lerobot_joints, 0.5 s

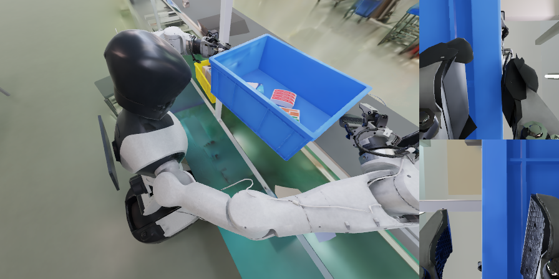R joints -130 44 145 -33 106 21 72, 583 -361 721, 61 79 0, 0 0 -100, 42. L joints 93 21 -137 -122 -125 12 2, 418 109 719, 70 -71 2, -3 0 100, 16. Camera 50 -426 1054, 25 46 -85, 88 -47 0
{"right_j1.pos": -130.1, "right_j2.pos": 43.6, "right_j3.pos": 145.1, "right_j4.pos": -33.4, "right_j5.pos": 106.1, "right_j6.pos": 20.9, "right_j7.pos": 72.3, "right_grip.pos": 35, "left_j1.pos": 93.3, "left_j2.pos": 20.6, "left_j3.pos": -137.3, "left_j4.pos": -122.3, "left_j5.pos": -125.5, "left_j6.pos": 12.2, "left_j7.pos": 1.7, "left_grip.pos": 13}

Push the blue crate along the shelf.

{"right_j1.pos": -130.9, "right_j2.pos": 44.3, "right_j3.pos": 145.5, "right_j4.pos": -33.3, "right_j5.pos": 106.4, "right_j6.pos": 20.7, "right_j7.pos": 71.7, "right_grip.pos": 0, "left_j1.pos": 93.3, "left_j2.pos": 20.6, "left_j3.pos": -137.3, "left_j4.pos": -122.2, "left_j5.pos": -125.4, "left_j6.pos": 12.1, "left_j7.pos": 1.8, "left_grip.pos": 0}
